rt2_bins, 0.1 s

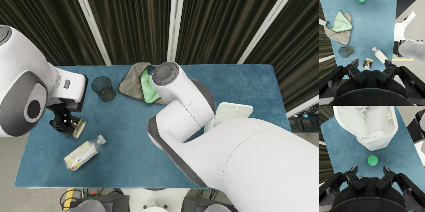R 397 -123 175, 8 -30 -95, -92 34 -18, 85. L 330 246 315, 1 -1 -100, -100 2 -1, 85. Camera 124 -21 869, 39 1 -92, 3 -100 0

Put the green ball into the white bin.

0 128 128 120 128 128 128 0 128 128 128 128 128 128 0
